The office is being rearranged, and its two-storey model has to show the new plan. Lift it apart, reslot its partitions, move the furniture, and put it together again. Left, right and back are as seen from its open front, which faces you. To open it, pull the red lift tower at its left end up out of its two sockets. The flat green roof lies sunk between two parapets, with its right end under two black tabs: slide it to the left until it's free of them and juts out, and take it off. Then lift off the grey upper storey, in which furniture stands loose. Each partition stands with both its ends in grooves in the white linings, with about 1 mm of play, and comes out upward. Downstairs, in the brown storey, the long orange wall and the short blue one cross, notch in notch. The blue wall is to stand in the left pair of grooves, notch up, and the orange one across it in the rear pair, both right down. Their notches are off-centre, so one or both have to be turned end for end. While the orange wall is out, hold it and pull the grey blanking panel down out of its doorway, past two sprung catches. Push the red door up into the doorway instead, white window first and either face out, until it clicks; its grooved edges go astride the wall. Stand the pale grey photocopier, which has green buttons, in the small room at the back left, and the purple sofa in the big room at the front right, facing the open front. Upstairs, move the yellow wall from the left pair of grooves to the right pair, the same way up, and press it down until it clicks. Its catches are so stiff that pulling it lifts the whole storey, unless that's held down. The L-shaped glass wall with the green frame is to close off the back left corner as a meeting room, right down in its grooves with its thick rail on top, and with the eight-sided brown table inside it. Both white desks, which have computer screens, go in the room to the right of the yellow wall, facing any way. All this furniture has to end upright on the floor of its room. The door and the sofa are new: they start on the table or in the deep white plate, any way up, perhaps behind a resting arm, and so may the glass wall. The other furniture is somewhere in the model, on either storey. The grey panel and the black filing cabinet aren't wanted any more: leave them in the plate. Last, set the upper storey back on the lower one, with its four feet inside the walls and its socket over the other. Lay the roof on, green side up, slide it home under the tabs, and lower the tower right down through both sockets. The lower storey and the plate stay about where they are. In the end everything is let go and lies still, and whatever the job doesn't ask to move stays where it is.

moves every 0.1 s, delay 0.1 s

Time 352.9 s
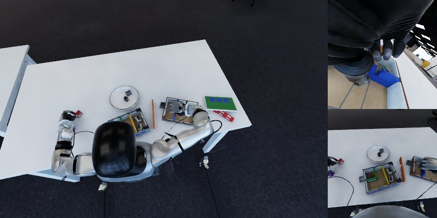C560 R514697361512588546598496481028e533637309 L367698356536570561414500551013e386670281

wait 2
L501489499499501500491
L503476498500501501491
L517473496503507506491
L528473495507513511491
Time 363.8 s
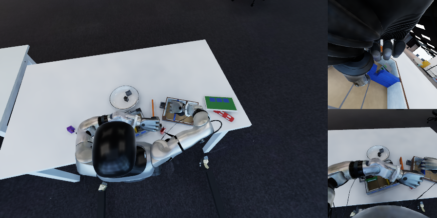C560 R514697361512588546598496481028e533637309 L485685336541572557588488453033e409661318

L482486527493484489500
L481487529493483489500
L483488527494484489500
L485489523495486491500
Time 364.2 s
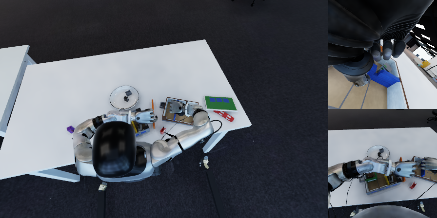C560 R514697361512588546598496481028e533637309 L478681346538572558593471475033e404663315

L487491520496488493500
L491493513498493496500
L493494511498494497500
L493495510498494497500
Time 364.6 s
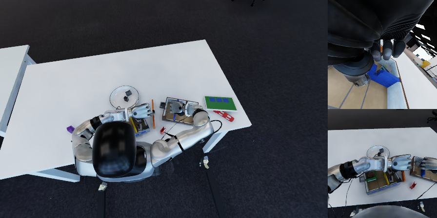C560 R514697361512588546598496481028e533637309 L476680350537572559592465485033e403663314

L492495510498494497500
L492496510498494497500
L493496509499495497500
L494496509499495497500
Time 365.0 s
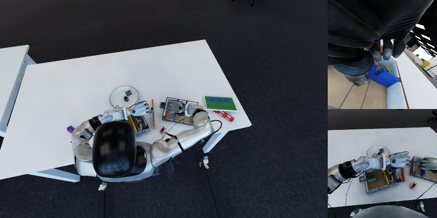C560 R514697361512588546598496481028e533637309 L474679353536572559592461492033e402664313

L494496509499495498500
L495496507499496498500
L496497504
L497498502
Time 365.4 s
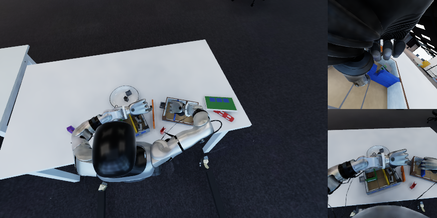C560 R514697361512588546598496481028e533637309 L473678355535572560591459497033e402664313

L498498502
L499498501
L499498501
L499498501
hold
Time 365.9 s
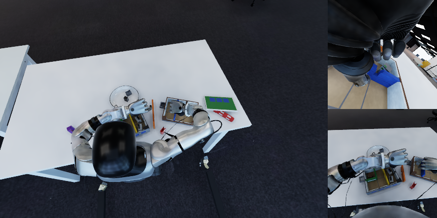C560 R514697361512588546598496481029e533637309 L472677355534572560591458498033e402664313

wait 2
R500487500
R500474500
R498469496497501501500
R495472491494502502500
R492484484488505505507
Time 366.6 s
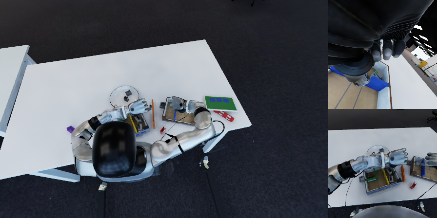C560 R514687361512588545598497478029e534634306 L472677355534572560591458498033e402664313

R489494479483507507507
R485501477480508510500
R484501477481508511500
R485502477481509511500
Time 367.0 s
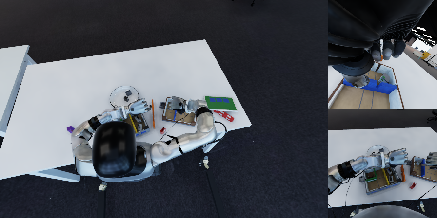C560 R511685354508596525595500469033e535633303 L472677355534572560591458498033e402664313

R485503477481509510500
R485504477480509510500
R485503477480509511500
R485503477480509511500
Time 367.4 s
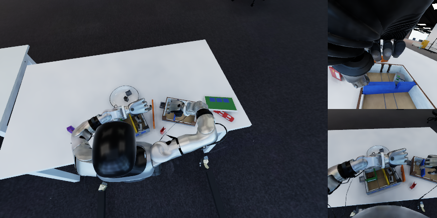C560 R508686348500600506591502459033e535633302 L472677355534572560591458498033e402664313

R486503476480510511500
R486504476480510510500
R486504476480509510500
R486504477481508510500
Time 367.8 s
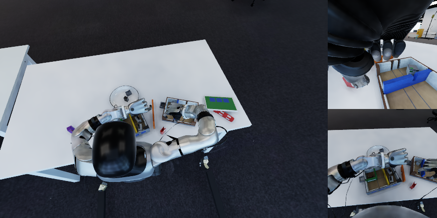C560 R503687340487598483584502447033e536634300 L472677355534572560591458498033e402664313

R488503480483508509500
R489503483486507508500
R492502489491504505500
R494502491493503504500
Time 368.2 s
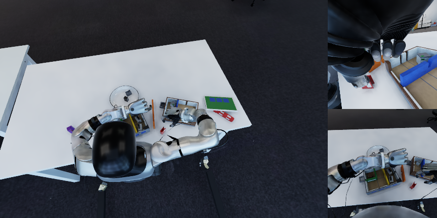C560 R500688335477593470580500440033e537635299 L472677355534572560591458498033e402664313

R495502491493503504500e502506496
R494502490492504504500e502506495
R493498494494503504500
R491495497496502505500
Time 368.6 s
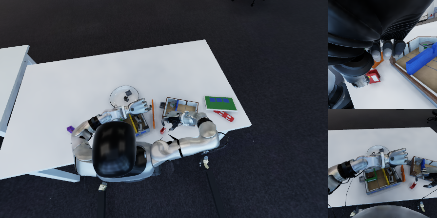C560 R500689332474589463578496437033e537636297 L472677355534572560591458498033e402664313

R493499494495503504500
R495500495496502503500
R497500496497501502500
R499501497
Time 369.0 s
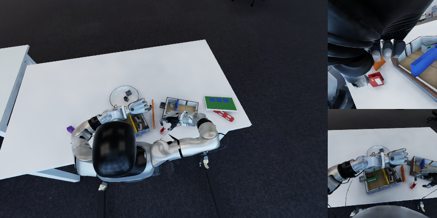C560 R498688331470587461576497435033e538636297 L472677355534572560591458498033e402664313

R499501497
R498501497
R498501498
hold
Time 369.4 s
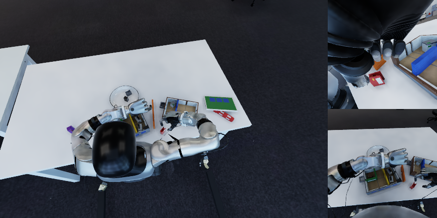C560 R498689331470586460576497435033e538636297 L472677355534572560591458498033e402664313

hold
hold
hold
R496507502500498500500
R494513504500497500500
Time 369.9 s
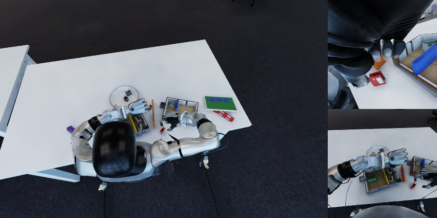C560 R497689330469586459576497435033e537636298 L472677355534572560591458498033e402664313

R494516504501496500500
R500511504
R501509503
R502509502
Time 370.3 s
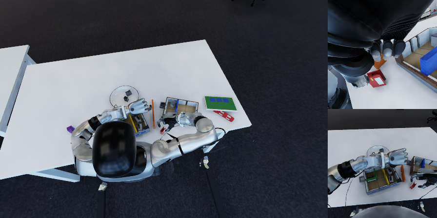C560 R495693331468585458579499438033e536637303 L472677355534572560591458498034e402664313

R502511501
R503508501
R503507501
R503508501
